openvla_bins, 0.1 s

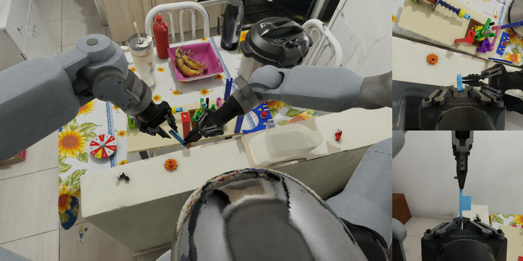R -33 34 771, -82 58 5, -46 -70 54, 5. L -65 8 712, 35 39 85, 81 -58 -6, 24. Camera 1019, 0 -53 -85

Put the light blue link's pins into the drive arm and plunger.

128 128 128 128 128 128 0 128 128 129 128 128 128 48
